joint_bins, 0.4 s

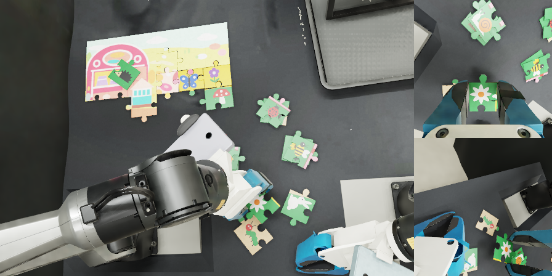R joints 139 34 -5 -41 29 146, -78 -52 32, -24 68 -69, 46 70 54, 0. L joints -74 71 -52 -3 68 24, 38 21 62, 4 -19 -98, 60 -78 17, 40. Camera 1 0 703, 23 14 -96, -9 -98 -16

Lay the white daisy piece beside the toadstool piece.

40 180 90 195 115 100 0 201 133 125 137 124 125 68
